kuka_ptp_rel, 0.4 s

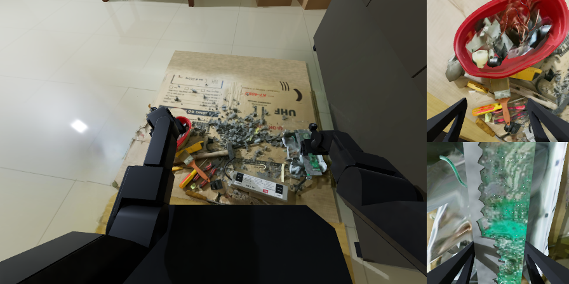R joints -33 17 -14 -22 9 18 48, 569 -416 43, 12 -7 -99, -1 -100 7, 61. L joints 21 1 -4 71 4 39 -80, 574 209 168, 16 3 -99, 57 -82 7, 77. Torso joints 328. Base. Camera 220 26 745, 50 1 -86, 0 -100 -1

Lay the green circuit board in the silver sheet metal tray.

R: PTP_REL {A1 0.00, A2 0.00, A3 0.05, A4 0.00, A5 0.00, A6 0.00, A7 0.00}
R: GRIP(75.4)
L: GRIP(76.7)
